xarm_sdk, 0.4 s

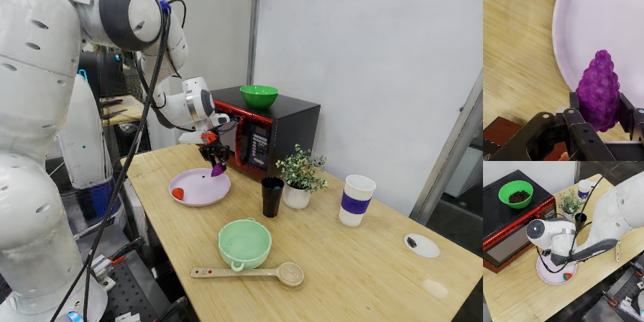R 563 194 89, 11 -24 -97, -26 93 -26, 40. Camera 58 -475 598, 59 63 -50, 74 -68 1
arm.set_servo_cartesian([563.2, 193.7, 89.4, -165.0, 2.3, -163.5])
arm.set_gripper_position(392)

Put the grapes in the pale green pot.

arm.set_servo_cartesian([510.2, 94.1, 133.8, -173.2, 3.0, -203.0])
arm.set_gripper_position(0)
